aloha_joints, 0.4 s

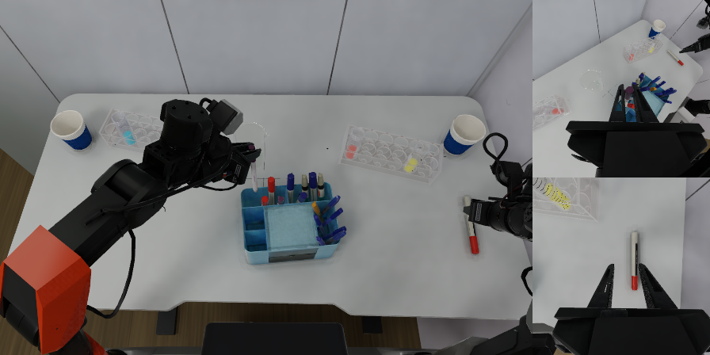R joints -26 103 -58 21 11 -16, 317 -448 77, 46 2 -89, -10 -99 -7, 38. L joints -35 107 -96 21 -13 -2, 362 31 254, 57 -65 -51, -69 -71 13, 13. Camera 5 -5 853, 45 1 -89, 1 -100 -1
[-0.603, 1.872, -1.679, 0.373, -0.230, -0.038, 0.13, -0.455, 1.800, -1.006, 0.372, 0.187, -0.272, 0.37]

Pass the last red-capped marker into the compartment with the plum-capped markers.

[-0.589, 1.899, -1.691, 0.396, -0.240, -0.064, 0.00, -0.494, 1.805, -0.947, 0.283, 0.184, -0.332, 0.38]
